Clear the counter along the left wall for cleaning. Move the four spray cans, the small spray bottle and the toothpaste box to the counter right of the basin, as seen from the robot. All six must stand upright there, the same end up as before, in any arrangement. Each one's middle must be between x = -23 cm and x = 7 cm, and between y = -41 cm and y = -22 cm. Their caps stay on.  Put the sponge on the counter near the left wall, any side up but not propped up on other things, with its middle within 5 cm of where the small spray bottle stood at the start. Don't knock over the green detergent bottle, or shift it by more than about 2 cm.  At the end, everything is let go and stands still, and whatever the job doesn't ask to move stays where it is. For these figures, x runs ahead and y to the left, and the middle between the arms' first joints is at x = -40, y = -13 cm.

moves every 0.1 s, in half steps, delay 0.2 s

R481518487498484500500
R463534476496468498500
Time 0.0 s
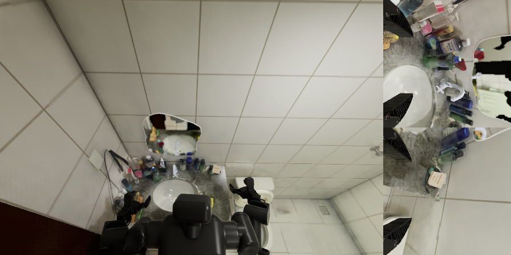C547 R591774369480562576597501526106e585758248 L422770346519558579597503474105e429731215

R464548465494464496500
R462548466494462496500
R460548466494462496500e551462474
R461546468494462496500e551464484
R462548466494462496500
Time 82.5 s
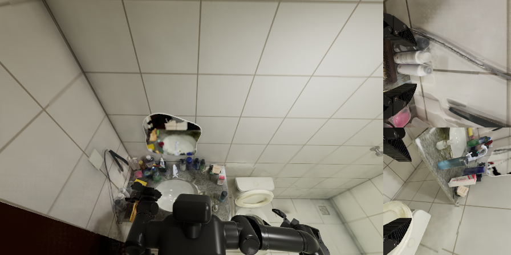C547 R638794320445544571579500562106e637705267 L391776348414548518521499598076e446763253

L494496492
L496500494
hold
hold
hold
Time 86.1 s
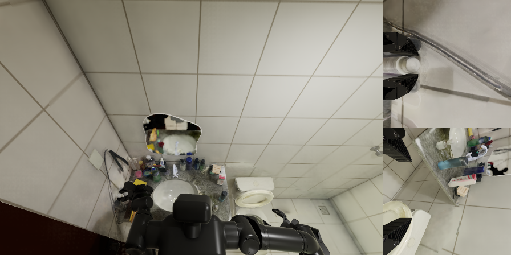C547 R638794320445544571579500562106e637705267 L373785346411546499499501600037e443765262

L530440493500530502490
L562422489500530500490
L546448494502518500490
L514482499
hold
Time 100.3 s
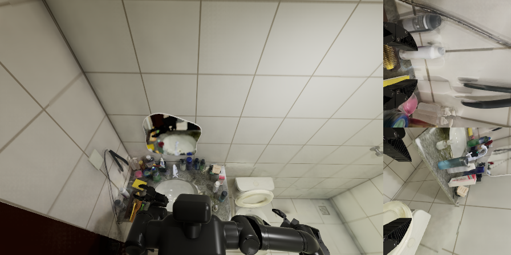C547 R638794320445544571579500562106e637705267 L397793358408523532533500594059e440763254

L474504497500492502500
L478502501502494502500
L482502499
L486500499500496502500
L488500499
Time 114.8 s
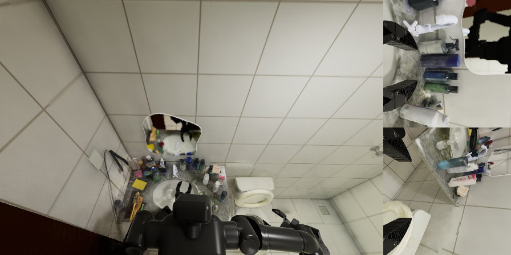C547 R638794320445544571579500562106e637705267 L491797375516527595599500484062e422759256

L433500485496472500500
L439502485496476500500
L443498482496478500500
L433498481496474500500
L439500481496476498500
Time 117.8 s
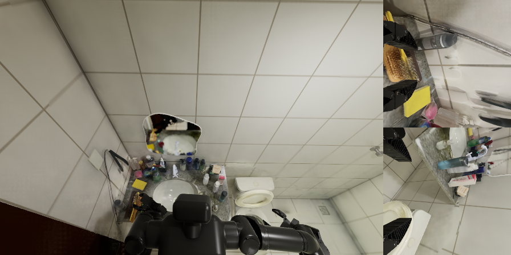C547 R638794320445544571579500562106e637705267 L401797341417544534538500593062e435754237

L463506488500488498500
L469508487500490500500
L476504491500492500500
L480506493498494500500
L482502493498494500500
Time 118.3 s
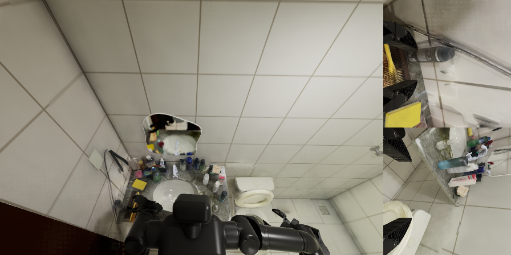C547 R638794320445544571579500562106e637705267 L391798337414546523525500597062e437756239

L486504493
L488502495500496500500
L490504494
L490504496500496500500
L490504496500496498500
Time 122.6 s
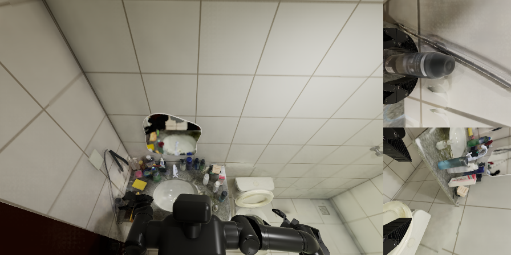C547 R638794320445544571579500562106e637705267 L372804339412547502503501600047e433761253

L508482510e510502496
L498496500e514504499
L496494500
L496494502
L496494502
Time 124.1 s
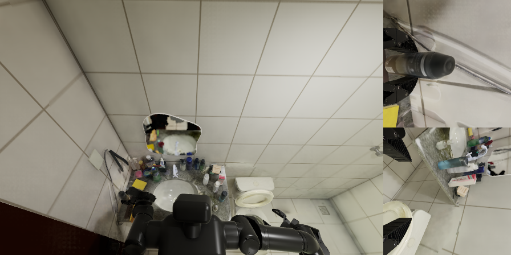C547 R638794320445544571579500562106e637705267 L380791346413547517520500598047e431760249

L577458519498534500490e515488467
L569470513500528498490
L563480513500526498490
L565484513500524500490
L569490513498526500490e509494484
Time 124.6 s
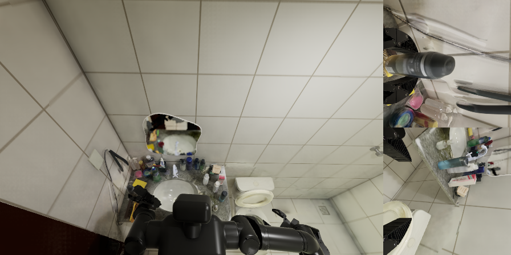C547 R638794320445544571579500562106e637705267 L398778352422546543548499588047e429755242

L569492513498526498490e513496485
L569498511500522498490
L573502513500524500490
L573506511498524498490
L571508511498524498490
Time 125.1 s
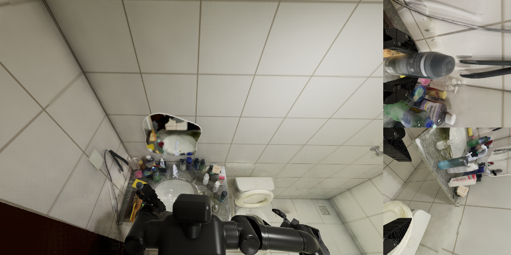C547 R638794320445544571579500562106e637705267 L415774356434546559566499575047e429754239

L573510513498524500490
L571510513498522500490e506502502
L571512513500522500490e508504502
L571518511500522498490
L569520511498522498490
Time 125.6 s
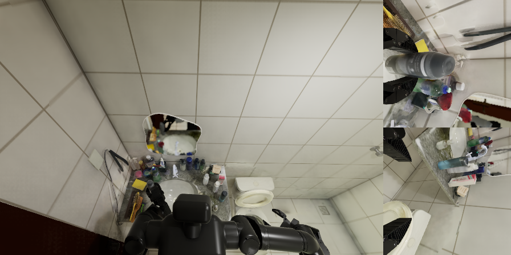C547 R638794320445544571579500562106e637705267 L435776360449546573582500558047e427753240

L569518511498522500490
L573518513500522500490
L571520511500522500490
L568518509500522500490
L570518509498522500490
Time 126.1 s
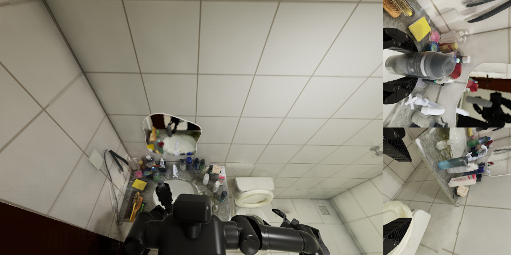C547 R638794320445544571579500562106e637705267 L453780363464546581592500540047e426755243

L568520509498522500490
L568518509500524500490
L570520507500526500490
L568520505500524500490
L568520503498524500490e507508514
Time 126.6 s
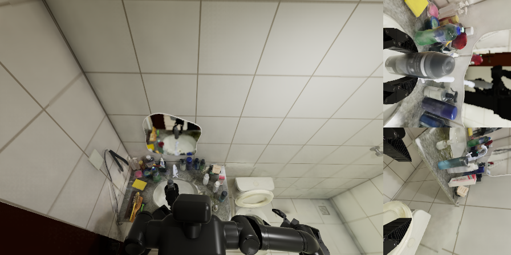C547 R638794320445544571579500562106e637705267 L470784366483546587598500520047e425757248

L572520501498526500490e507508514
L568518501500524500490
L568518499500524500490
L570518497500524500490
L568516495500524500490
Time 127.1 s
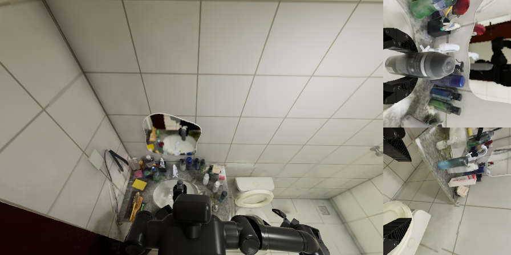C547 R638794320445544571579500562106e637705267 L488789367502546589600500497047e425759253

L568518495498524500490
L570518495498526500490
L570516495500524500490
L568516493500522500490e515510519
L572518493500524500490e519512521
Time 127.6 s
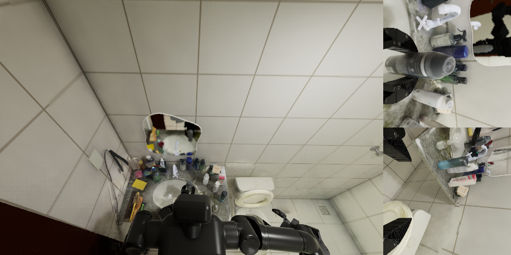C547 R638794320445544571579500562106e637705267 L504792366520546586597499477047e425761259

L570516493500524500490
L568518495500522500490
L570520497500522500490
L568520495500522500490
L562524499500520500490
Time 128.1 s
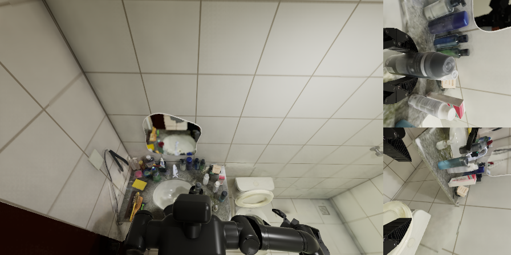C547 R638794320445544571579500562106e637705267 L524797364540546579589500455047e429763267

L554528502500516500490
L542524502500512500490
L536520500498510500490
L526514501500506500490
L514514501
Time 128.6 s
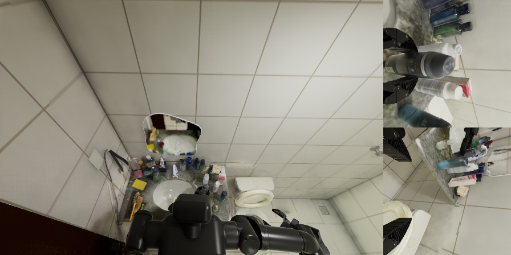C547 R638794320445544571579500562106e637705267 L536803365550547573582500443047e432765273

L510518502
L508518504
L506514504
L506512502
L506510502
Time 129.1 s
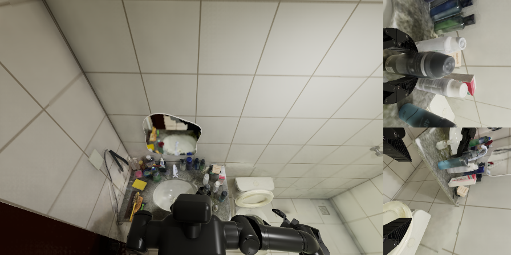C547 R638794320445544571579500562106e637705267 L538807366551546573582500442047e434765275

L506508500e497500516
L506510502e497500518
L504508502
L502506498
L504500498
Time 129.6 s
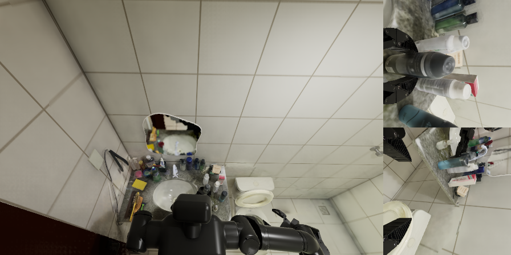C547 R638794320445544571579500562106e637705267 L539809367551546573582500442047e434765277

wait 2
L502502498
L502502498498500500517
L502500498500500500517
L500500500500500500515
L500502500500500500506
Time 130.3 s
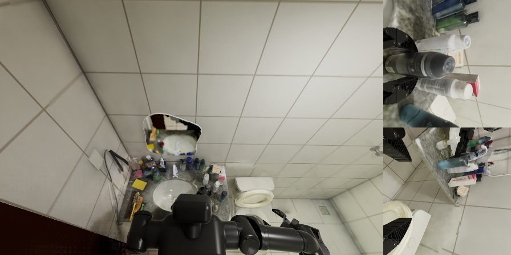C547 R638794320445544571579500562106e637705267 L539809366551546572582500442057e434765278

hold
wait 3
L485486479
L470474459
L470474451
L478482465
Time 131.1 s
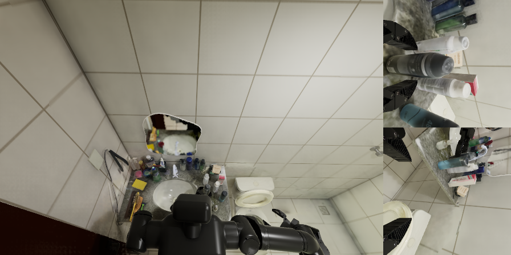C547 R638794320445544571579500562106e637705267 L536807363551546573582500443062e431764276

L478462463
L472440457
L485456473
L496486490
L498502498
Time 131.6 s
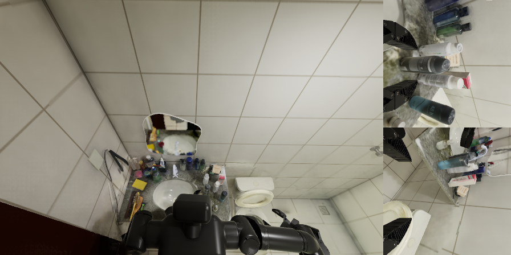C547 R638794320445544571579500562106e637705267 L531798355551546572582500442062e423762270

hold
hold
hold
hold
hold
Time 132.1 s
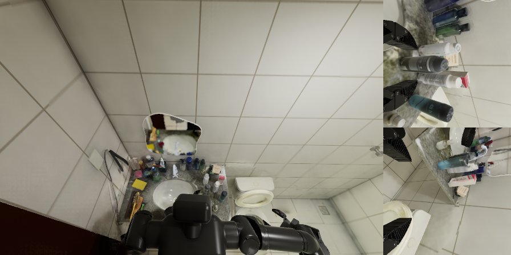C547 R638794320445544571579500562106e637705267 L530797354551546572582500442062e423762270

hold
hold
hold
hold
hold
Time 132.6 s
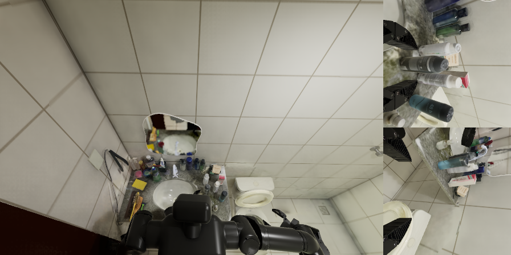C547 R638794320445544571579500562106e637705267 L530797354551546572582500442062e423762270

hold
hold
hold
hold
hold
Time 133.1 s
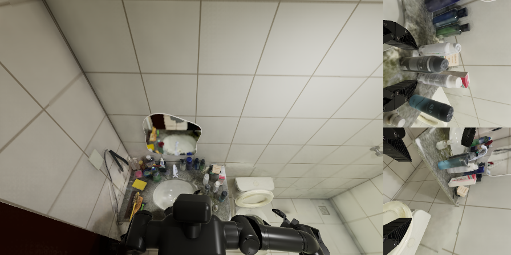C547 R638794320445544571579500562106e637705267 L530797354551546572582500442062e423762270

done
